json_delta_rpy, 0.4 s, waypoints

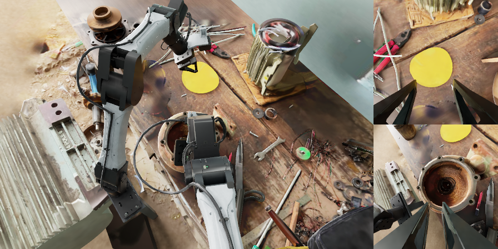R 231 201 169, 13 56 -82, 82 -53 -23, 27. L 455 476 114, 43 -23 -87, -46 -89 1, 70. Camera 87 4 803, 26 36 -90, 81 -58 0

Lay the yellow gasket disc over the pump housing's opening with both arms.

{"right": {"position": {"x": 0.4, "y": 1.1, "z": 7.5}, "rotation": {"roll": 1.1, "pitch": -0.1, "yaw": 0.0}, "grip": 0.28}, "left": {"position": {"x": 0.0, "y": 0.0, "z": -0.1}, "grip": 0.72}}
